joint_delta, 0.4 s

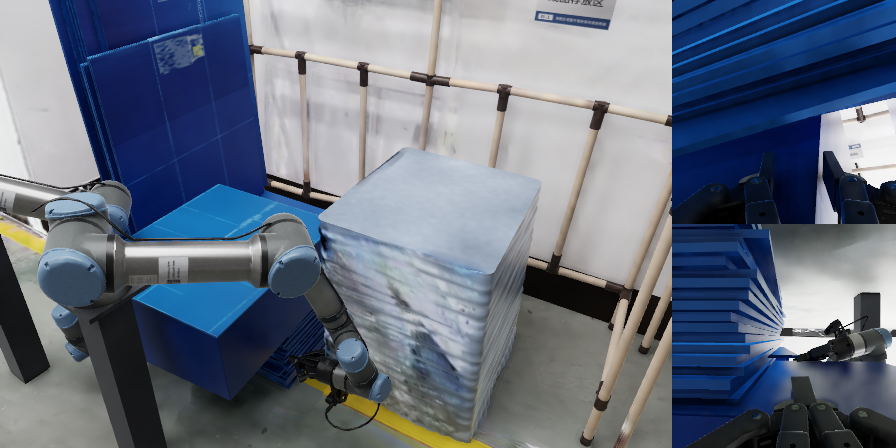R joints -130 -189 -57 -93 139 15, 393 -541 240, 0 97 -24, -100 0 -2, 0. L joints -133 -202 -94 -50 -120 27, 347 -15 271, 95 -20 22, 12 93 34, 36. Camera -507 -1305 1463, 70 48 -54, 57 -82 1

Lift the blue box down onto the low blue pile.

R472512466523490542501 L498502499506499500500
